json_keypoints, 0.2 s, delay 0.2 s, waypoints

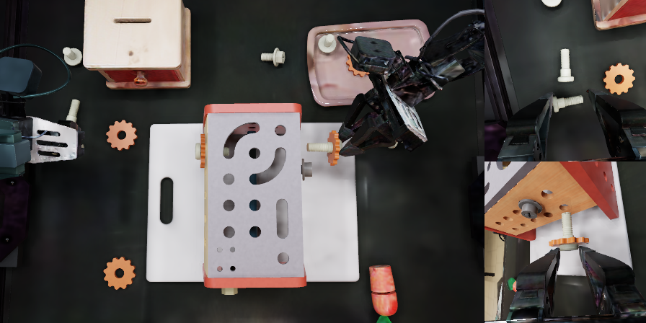R 100 -145 97, -48 65 -59, 79 1 -62, 24. L 128 310 53, 37 -4 -93, -11 -99 0, 43. Camera 1 4 698, 12 1 -99, 0 -100 -1
{"right": {"points": [157.7, -222.8, 167.5, 83.2, -145.2, 110.1, 117.4, -144.5, 83.2]}, "left": {"points": [83.3, 315.0, 164.1, 124.7, 279.0, 52.8, 131.4, 341.8, 53.0]}}

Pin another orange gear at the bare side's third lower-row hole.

{"right": {"points": [156.0, -219.8, 166.9, 90.7, -141.9, 102.2, 106.4, -141.7, 89.8]}, "left": {"points": [83.3, 316.0, 163.8, 124.2, 279.8, 52.5, 131.4, 342.0, 52.5]}}
